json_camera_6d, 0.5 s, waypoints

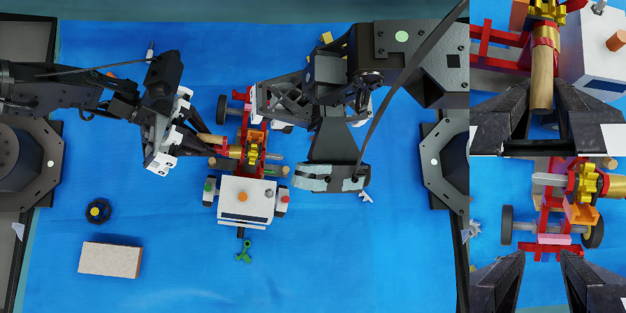R 84 -53 487, -16 19 97, -99 -1 -17, 27. L -40 -16 543, 83 38 40, -9 81 -57, 13. Camera 657, 1 -23 -97
{"right": {"position": [0.084, -0.053, 0.487], "rotation": [0.020, 0.982, -0.188, -0.986, -0.011, -0.165], "gripper": 0.027}, "left": {"position": [-0.040, -0.016, 0.543], "rotation": [0.546, -0.441, -0.712, -0.091, 0.814, -0.574], "gripper": 0.013}}

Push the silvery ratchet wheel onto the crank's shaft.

{"right": {"position": [0.178, -0.087, 0.615], "rotation": [0.363, 0.930, 0.063, -0.925, 0.367, -0.095], "gripper": 0.060}, "left": {"position": [-0.039, -0.016, 0.543], "rotation": [0.545, -0.442, -0.712, -0.090, 0.814, -0.574], "gripper": 0.000}}
